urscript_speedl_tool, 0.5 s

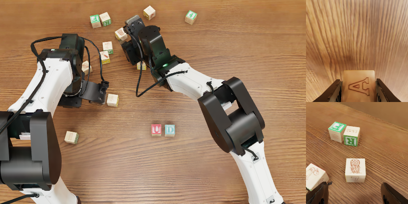R -71 829 510, -53 47 71, 80 0 60, 54. L -235 834 305, -21 98 2, -5 1 -100, 29. Camera 892, 1 94 33, 100 -1 0

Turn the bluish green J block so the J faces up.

speedl(in_tool([0.000, 0.000, 0.000, 0.00, 0.00, 0.00]), a=5) # right
rq_move(115) # right
speedl(in_tool([0.057, 0.022, 0.005, 0.21, -0.40, 0.53]), a=5) # left
rq_move(255) # left
